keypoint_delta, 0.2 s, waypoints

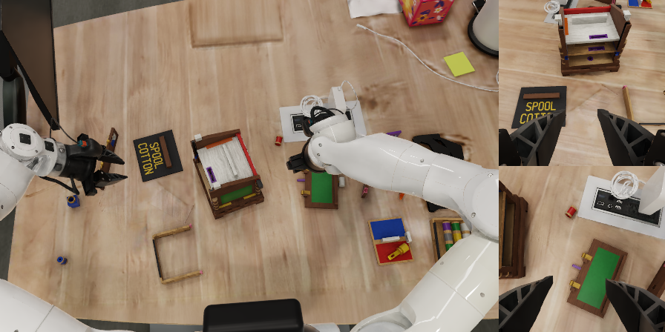R 140 1011 455, -9 95 29, 94 -1 33, 58. L -320 977 422, 62 77 16, 26 0 -97, 35. Camera 1169, -1 91 40, 100 1 0

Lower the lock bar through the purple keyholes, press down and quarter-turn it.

R560510515493496513503497511 L500500500501500496499500505
